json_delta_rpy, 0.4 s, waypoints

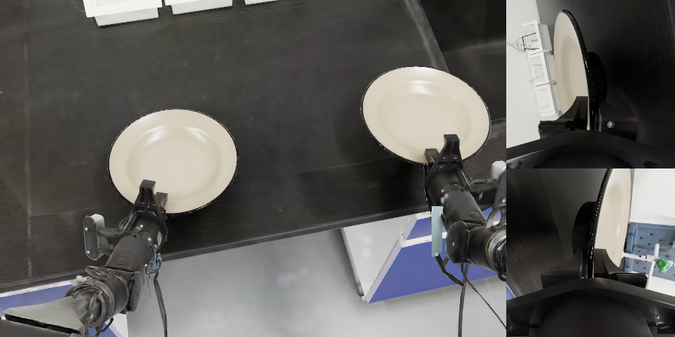R 376 -319 113, 87 -16 -47, 47 -8 88, 6. L 391 145 86, 80 -31 -51, -48 18 -86, 6. Camera -60 72 1001, 47 -9 -88, -19 -98 0

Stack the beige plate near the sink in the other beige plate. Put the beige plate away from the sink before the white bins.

{"right": {"position": {"x": 6.7, "y": -2.0, "z": 18.5}, "rotation": {"roll": -0.2, "pitch": -3.8, "yaw": -0.5}, "grip": 0.00}, "left": {"position": {"x": 4.1, "y": -2.4, "z": 19.6}, "rotation": {"roll": -1.6, "pitch": -3.6, "yaw": 0.1}, "grip": 0.00}}
